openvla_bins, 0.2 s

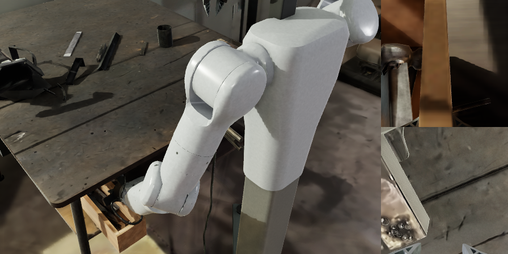R 72 -375 1314, -5 67 74, -96 16 -21, 23. L -267 225 1387, -53 9 84, 75 -42 51, 14. Camera 1107, 0 -79 -62

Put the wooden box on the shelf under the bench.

128 128 128 128 128 128 70 128 129 128 128 128 128 92
